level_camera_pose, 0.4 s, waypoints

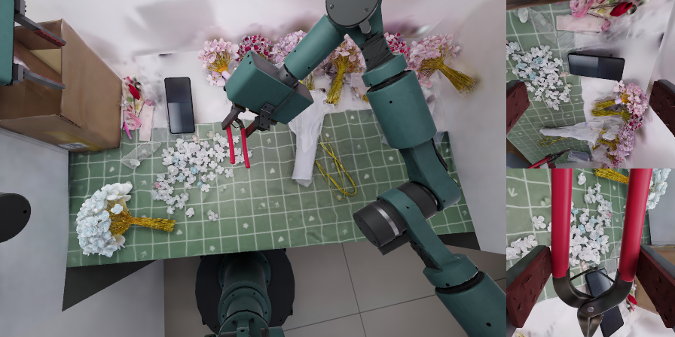R -16 442 179, -59 73 -34, -79 -62 4, 50. L -344 359 265, 26 96 13, -6 -12 99, 74. Camera 661, 4 98 20, 100 -4 0
R496611295441573466421438504050 L414590316526596513494488599074

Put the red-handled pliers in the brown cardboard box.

R490602297419552473444447564045 L434582310549587504501495600075
